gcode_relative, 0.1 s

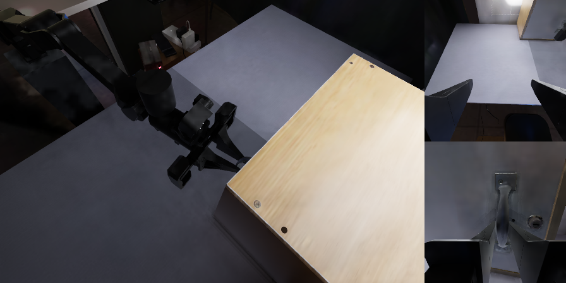R 744 -118 128, 99 17 3, 17 -99 0, 17. L 352 254 264, 74 1 -67, 2 -100 1, 86. Camera 787 -254 458, -29 36 -89, 72 69 5

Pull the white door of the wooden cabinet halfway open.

T1 G91 G1 X-0.4 Y0.1 Z0.8 A0.0 B-0.2 C0.0 S8.4
